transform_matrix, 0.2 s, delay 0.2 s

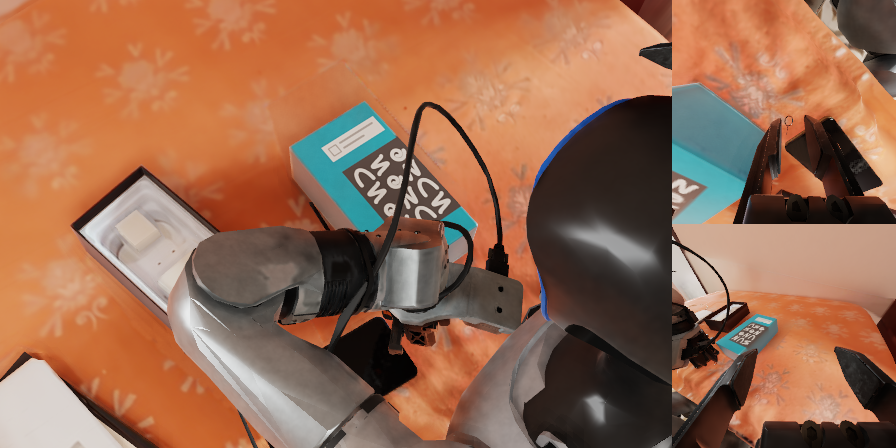R 164 -276 174, 88 40 -24, 40 -92 -4, 82. L 157 -17 23, -9 -11 -99, -64 77 -2, 21. Camera 6 225 786, 34 -29 -89, -65 -76 0
right matrix: 0.239 0.401 0.884 0.164 0.064 -0.915 0.398 -0.276 0.969 -0.039 -0.244 0.174; gripper: 0.082
left matrix: -0.764 -0.638 -0.094 0.157 -0.630 0.770 -0.105 -0.017 0.140 -0.021 -0.990 0.023; gripper: 0.021

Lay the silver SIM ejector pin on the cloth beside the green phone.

right matrix: 0.239 0.401 0.884 0.164 0.064 -0.915 0.398 -0.276 0.969 -0.038 -0.245 0.174
left matrix: -0.837 -0.543 -0.077 0.163 -0.540 0.840 -0.050 -0.016 0.092 -0.001 -0.996 0.016
